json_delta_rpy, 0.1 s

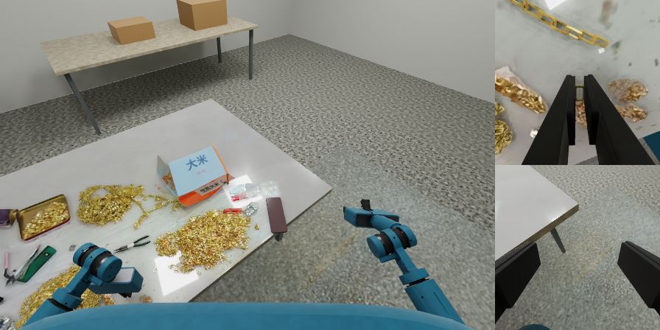R 582 -421 146, 73 -2 -68, -5 -100 -3, 72. L 320 408 33, 0 0 -100, 5 -100 0, 7. Base. Camera 60 1 914, 71 0 -71, 0 -100 1

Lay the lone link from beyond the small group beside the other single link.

{"left": {"position": {"x": 13.9, "y": -3.6, "z": 1.9}, "rotation": {"roll": 0.2, "pitch": 0.1, "yaw": 8.2}, "grip": 0.04}}
